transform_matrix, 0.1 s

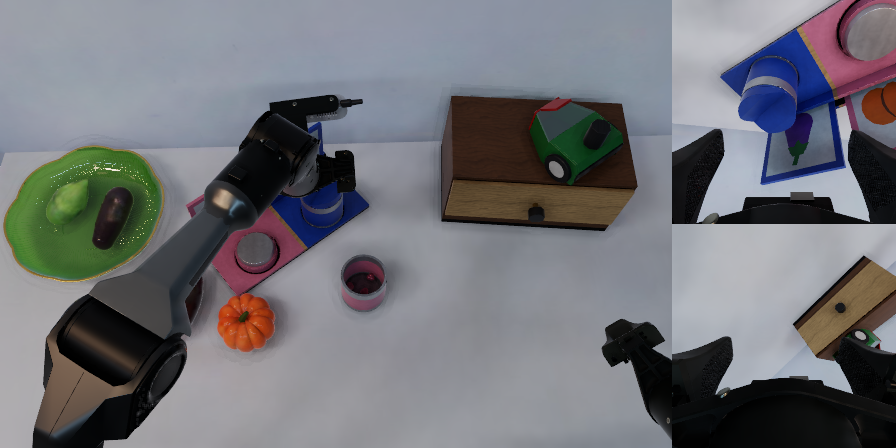R 192 -325 195, 66 -10 -75, 62 63 47, 98. L 474 57 143, 40 -4 -92, -7 100 -7, 96. Camera 3 2 855, 49 1 -87, -1 -100 -2
right matrix: -0.423 0.622 0.659 0.192 0.772 0.628 -0.098 -0.325 -0.475 0.467 -0.746 0.195; gripper: 0.098
left matrix: -0.914 -0.068 0.401 0.474 -0.090 0.995 -0.036 0.057 -0.397 -0.069 -0.915 0.143; gripper: 0.096

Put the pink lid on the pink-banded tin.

right matrix: -0.423 0.623 0.659 0.192 0.772 0.628 -0.098 -0.325 -0.475 0.467 -0.746 0.195; gripper: 0.099
left matrix: -0.916 -0.144 0.374 0.443 -0.172 0.984 -0.042 0.101 -0.362 -0.103 -0.927 0.115
